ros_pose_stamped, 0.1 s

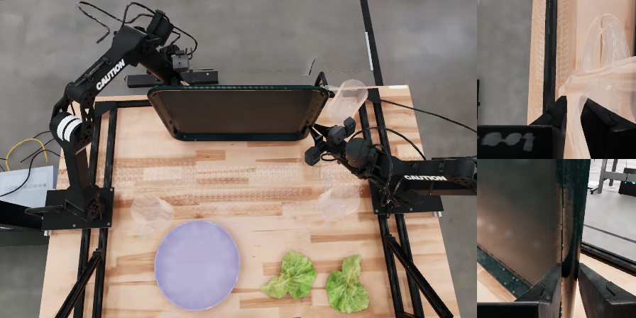R 202 -223 130, 78 56 -29, 58 -81 1, 12. L 353 168 153, -1 -39 -92, -100 -2 2, 10. Camera -163 6 1003, 30 0 -95, -5 -100 -1
right_pose: {position: {x: 0.2019, y: -0.2234, z: 0.1300}, orientation: {x: -0.763, y: -0.249, z: -0.569, w: 0.180}}
right_gripper: {position: 0.0115}
left_pose: {position: {x: 0.3526, y: 0.1685, z: 0.1529}, orientation: {x: 0.703, y: -0.682, z: 0.136, w: 0.149}}
left_gripper: {position: 0.0095}

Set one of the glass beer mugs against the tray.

right_pose: {position: {x: 0.2019, y: -0.2236, z: 0.1299}, orientation: {x: -0.763, y: -0.249, z: -0.569, w: 0.180}}
right_gripper: {position: 0.0000}
left_pose: {position: {x: 0.3486, y: 0.1491, z: 0.1422}, orientation: {x: 0.692, y: -0.692, z: 0.138, w: 0.153}}
left_gripper: {position: 0.0000}
